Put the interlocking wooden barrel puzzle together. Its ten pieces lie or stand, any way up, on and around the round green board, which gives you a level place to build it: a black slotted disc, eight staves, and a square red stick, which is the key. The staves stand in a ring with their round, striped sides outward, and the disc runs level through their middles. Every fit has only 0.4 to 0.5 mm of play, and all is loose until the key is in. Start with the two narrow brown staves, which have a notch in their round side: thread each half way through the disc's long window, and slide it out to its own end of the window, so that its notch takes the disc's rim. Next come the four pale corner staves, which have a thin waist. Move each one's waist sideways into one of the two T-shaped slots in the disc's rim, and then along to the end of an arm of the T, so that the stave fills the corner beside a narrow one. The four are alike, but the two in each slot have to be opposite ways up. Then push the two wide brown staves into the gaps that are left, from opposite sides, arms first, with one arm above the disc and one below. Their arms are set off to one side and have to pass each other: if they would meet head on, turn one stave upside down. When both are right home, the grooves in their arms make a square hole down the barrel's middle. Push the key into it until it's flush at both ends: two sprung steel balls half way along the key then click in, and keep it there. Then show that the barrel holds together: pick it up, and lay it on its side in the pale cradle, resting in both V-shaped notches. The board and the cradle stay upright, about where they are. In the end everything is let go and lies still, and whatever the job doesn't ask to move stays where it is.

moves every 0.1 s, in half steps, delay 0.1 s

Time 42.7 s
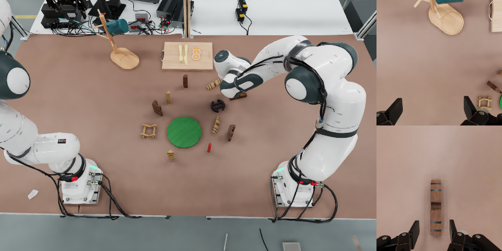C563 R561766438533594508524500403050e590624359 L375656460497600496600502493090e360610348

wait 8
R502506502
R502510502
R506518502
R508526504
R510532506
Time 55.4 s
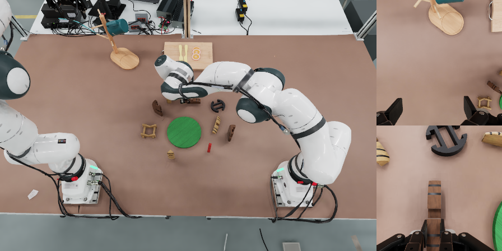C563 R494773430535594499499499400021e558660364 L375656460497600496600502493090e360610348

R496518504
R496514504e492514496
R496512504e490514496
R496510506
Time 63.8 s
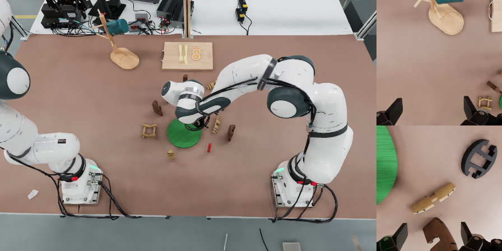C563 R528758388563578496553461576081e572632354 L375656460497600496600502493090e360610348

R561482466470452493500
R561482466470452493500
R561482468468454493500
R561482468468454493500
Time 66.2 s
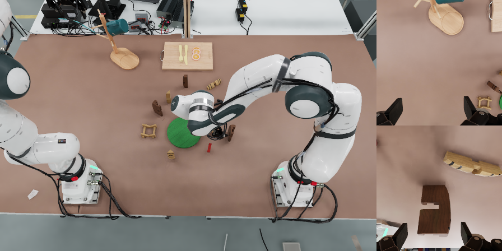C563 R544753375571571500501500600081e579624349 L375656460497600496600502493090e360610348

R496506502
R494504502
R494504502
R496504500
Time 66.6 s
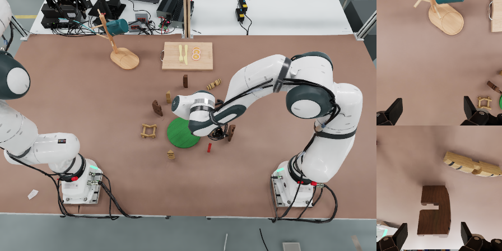C563 R544754375570571500501500600081e580624349 L375656460497600496600502493090e360610348

R496502500
R496502500
R496502500
R496502500
R498506500
R500508500
R504514500
R510518500
R516522502
R522524501500502500500
R526526499
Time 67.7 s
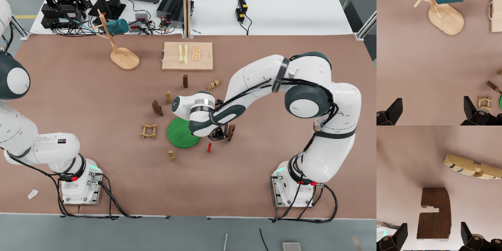C563 R544756375570571499501501600081e579625350 L375656460497600496600502493090e360610348

R530526499
R530526499
R528522499
R524518499
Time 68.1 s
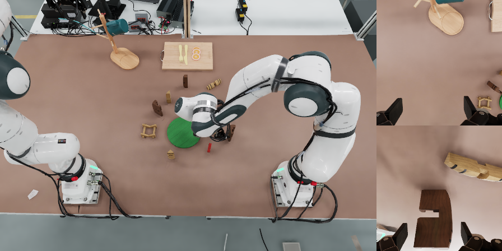C563 R547759375570571498501502600081e579625351 L375656460497600496600502493090e360610348

R522516499502504498500
R522516499
R520518501
R520516501
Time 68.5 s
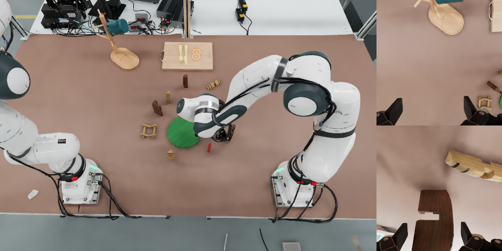C563 R549761375571571498501502600081e579625351 L375656460497600496600502493090e360610348

R518514500
R516510500
R512508500
R510506500
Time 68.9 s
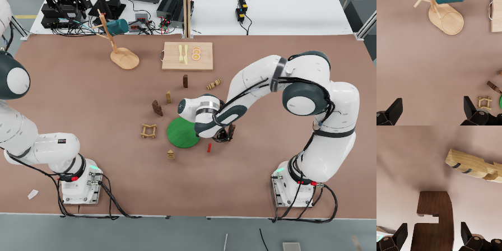C563 R550762375571571497501503600081e579626352 L375656460497600496600502493090e360610348

R510504500
R510504500
R510504500
R510504500
R506502500
hold
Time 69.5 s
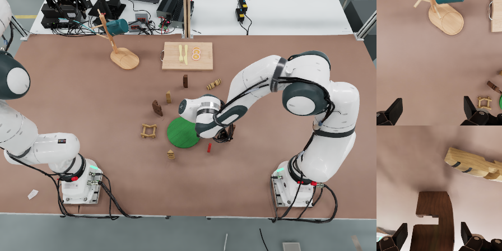C563 R551763375571570497502502600081e579626352 L375656460497600496600502493090e360610348

hold
hold
hold
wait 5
R500496502
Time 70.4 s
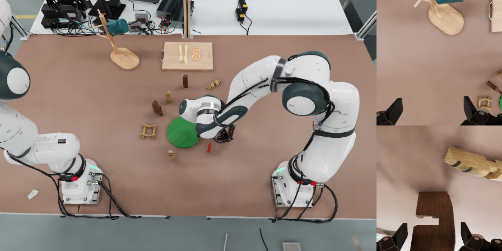C563 R551763375571570498503501600081e579626352 L375656460497600496600502493090e360610348

R500496502
hold
hold
hold
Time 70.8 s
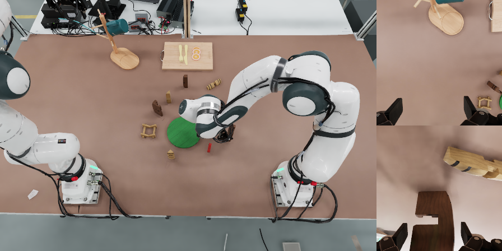C563 R551763375571571498503501600081e579626351 L375656460497600496600502493090e360610348

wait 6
R502500500500500500460
R502500500500500500460
R502500500500500500460
R502500500500500500460
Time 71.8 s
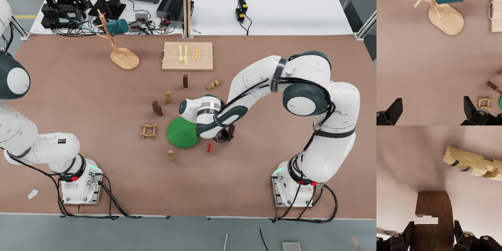C563 R551763375571571498503500600062e579625351 L375656460497600496600502493090e360610348

R502500500500500500460
R502500500500500500460
R502500500500500500460
hold
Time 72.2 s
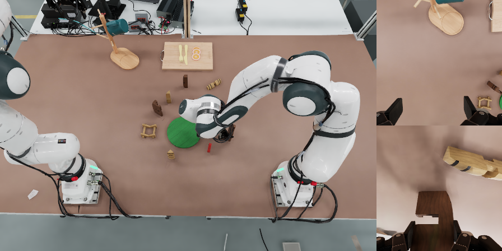C563 R552763375571570498503500600060e580625351 L375656460497600496600502493090e360610348

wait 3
R498492500
R498486500
R500470500500498502490
R500458498500494502490
R504456496498484504490
R508458492496472506490
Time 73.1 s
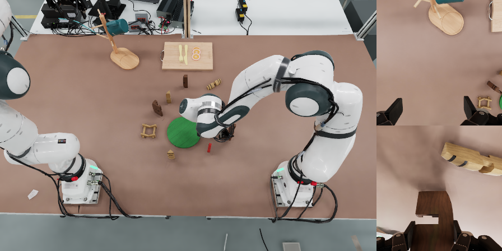C563 R552760376570571500501500600060e582623349 L375656460497600496600502493090e360610348

R512468490496460506490
R512480488496454508490
R514486488496450508490
R514490488496448508490
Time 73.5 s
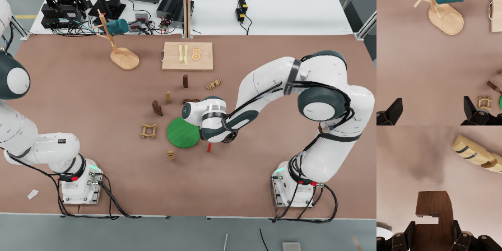C563 R553756375567573512481501598060e586618343 L375656460497600496600502493090e360610348

R514488492498448508490
R512486492498448506490
R510484492500448504490
R510484494500448502490
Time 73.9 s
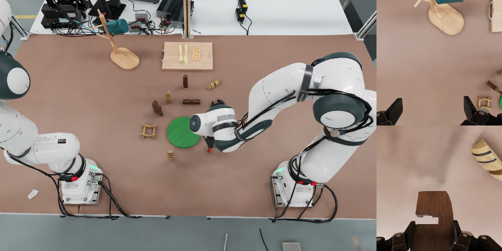C563 R556756373560575528457500590060e592614336 L375656460497600496600502493090e360610348

R508484494500448502490
R508484494502448500490
R506484494502448498490
R506482494504450498490
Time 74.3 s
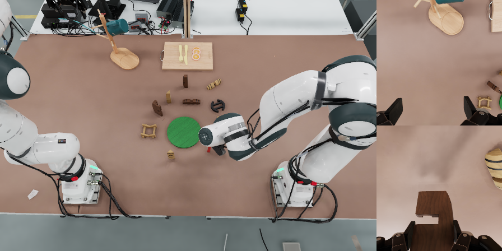C563 R558755372551574543436500577060e597611329 L375656460497600496600502493090e360610348

R502484494504454498490
R500482494504458498490
R498484496504462496490
R496484498504466496490
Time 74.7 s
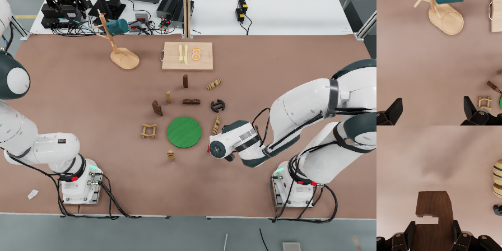C563 R560754371544573553423500563060e602609325 L375656460497600496600502493090e360610348

R494496500504472498490
R490506500502478498490
R488512500502486500490
R486516500500492502490
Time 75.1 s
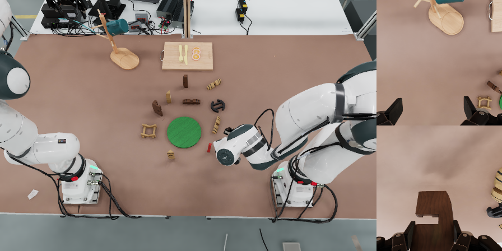C563 R561755371538571560415501553060e604609322 L375656460497600496600502493090e360610348

R484518498
R482522496
R484522496
R484526496
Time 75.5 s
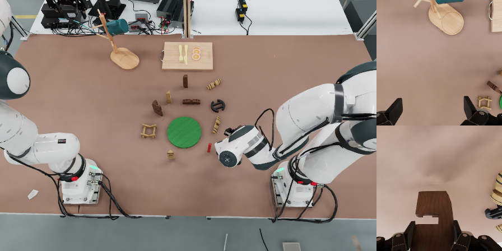C563 R561756371536570561413501550060e604609323 L375656460497600496600502493090e360610348

R484528496
R482524498
R482520498
R480516501
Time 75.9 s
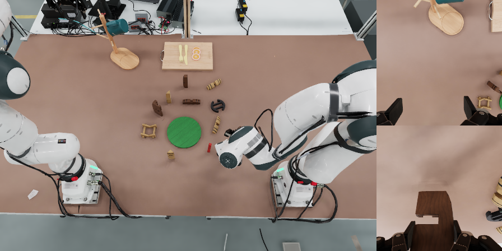C563 R562757371536570561413501550060e602609324 L375656460497600496600502493090e360610348

R478512501
R478512501
R478510501
R480510503
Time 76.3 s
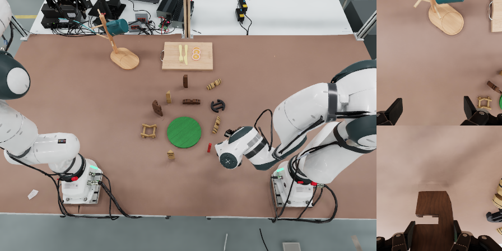C563 R561758371535571561413500550060e601610324 L375656460497600496600502493090e360610348

R484508502
R490506502
R496504502
hold
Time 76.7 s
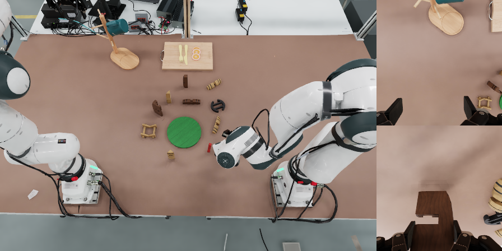C563 R559760371535572560414500551060e599610326 L375656460497600496600502493090e360610348

R502496502
R504494502
R502494502
R502494502
R504494500
R504494500
R504494500
R502494500
R502496500
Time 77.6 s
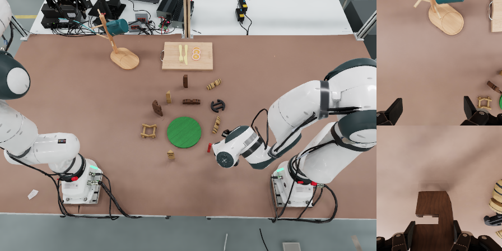C563 R559760371536571560414500551060e598610327 L375656460497600496600502493090e360610348

R502498500
R502502500502500500490
R502506500
R502512500504500498490
R502516498
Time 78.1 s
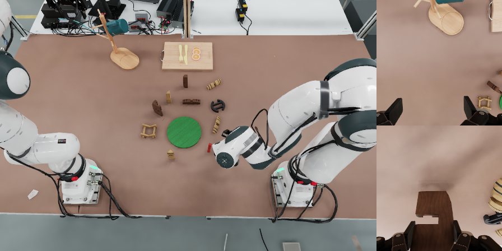C563 R559760371536571561414500551060e598610327 L375656460497600496600502493090e360610348

R502520496
R502522494
R502522494
R500518494
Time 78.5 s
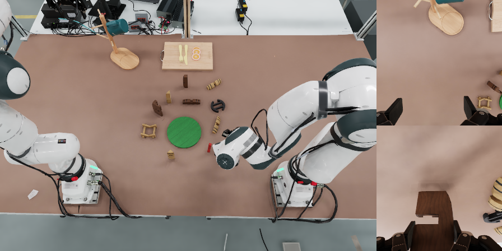C563 R559760372535570562414499550060e598611327 L375656460497600496600502493090e360610348

R500516494
R498516494
R498516494
R498514496
R496512496
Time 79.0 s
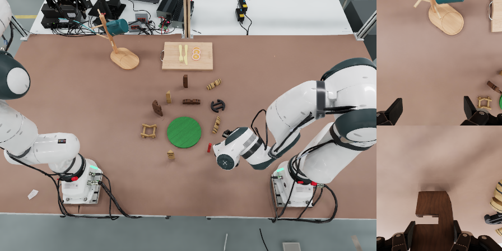C563 R560761371536570562414500551060e596611328 L375656460497600496600502493090e360610348

R494506498
R494502500
R496498502
hold
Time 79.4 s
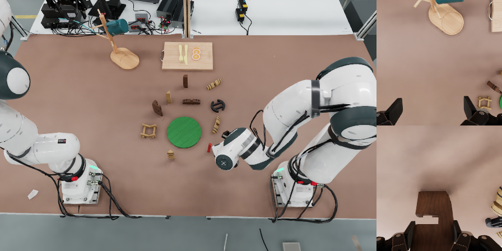C563 R559762371537570561414500551060e595612329 L375656460497600496600502493090e360610348

hold
hold
hold
hold
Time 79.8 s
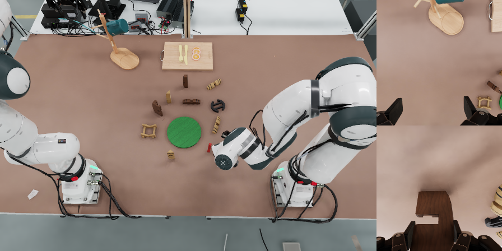C563 R559762371537570561414500551060e595612330 L375656460497600496600502493090e360610348

hold
hold
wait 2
L508510498500494498465
R502498500 L518520494500490496465
